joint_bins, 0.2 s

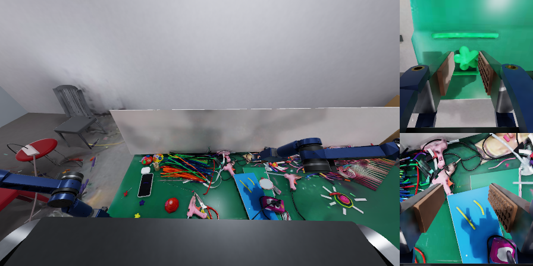R joints -26 20 -127 -137 -49 -84, 449 -329 218, 42 11 -90, -8 -98 -16, 52. L joints 56 19 -118 131 -38 108, 172 451 41, 0 -1 -100, 0 -100 1, 29. Torso joints 149. Base. Camera 16 -1 822, 74 0 -68, 1 -100 1

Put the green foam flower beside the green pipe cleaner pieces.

128 128 128 128 128 128 177 130 133 133 131 129 126 82 128 128 128 128
